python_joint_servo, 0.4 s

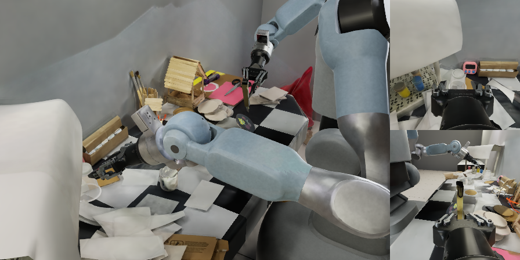R joints 19 29 -91 84 59 34 -55, 352 -139 86, -16 90 -40, 98 17 0, 17. L joints 81 -53 -52 -113 -44 40 -4, 481 449 109, 82 6 -56, 8 -100 0, 70. Camera -124 1007 713, 43 -73 -53, -86 -51 0
right.servo_j([0.333, 0.511, -1.597, 1.461, 1.025, 0.601, -0.959])
right.gripper.move(0.017)
left.servo_j([1.420, -0.932, -0.900, -1.974, -0.770, 0.701, -0.076])
left.gripper.move(0.070)

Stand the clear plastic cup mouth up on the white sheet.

right.servo_j([0.247, 0.511, -1.507, 1.417, 1.003, 0.599, -0.989])
right.gripper.move(0.000)
left.servo_j([1.417, -0.893, -0.875, -1.956, -0.815, 0.674, -0.111])
